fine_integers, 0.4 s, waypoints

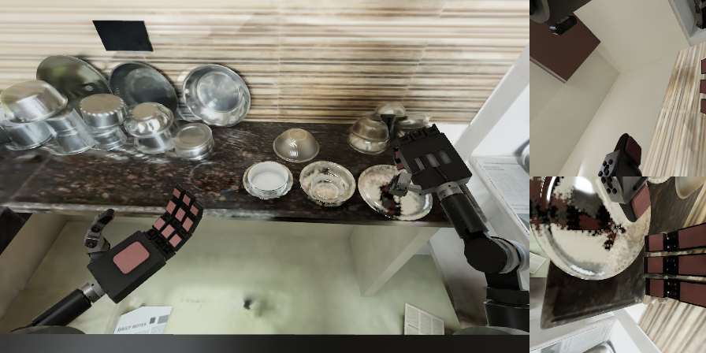R 619 -396 130, 56 63 -53, 77 -63 7, 45, tips -23 93 159, -31 137 165, -35 159 141, -33 178 115. L 425 315 204, 90 22 39, -16 97 -18, 117, tips -32 -93 163, 55 -218 212, 50 -244 186, 47 -261 153. Base. Camera 110 1 685, 66 1 -75, 0 -100 -1
61903,-39598,12971,-22143,-10976,-12696,4541,-2330,9258,15938,-3054,13746,16507,-3478,15924,14140,-3276,17793,11451,42529,31468,20387,-2529,11470,376,11749,-3168,-9267,16291,5506,-21826,21184,5039,-24403,18588,4684,-26098,15298,0,0,0

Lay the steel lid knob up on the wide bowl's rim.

61738,-39451,14751,-22157,-10990,-12664,6950,-2528,9161,16056,-2158,15474,18055,-2605,17803,15706,-2483,19644,12886,42527,31473,20389,-2541,11456,365,11724,-3167,-9306,16210,5555,-21842,21192,5083,-24418,18594,4705,-26107,15301,0,3,2
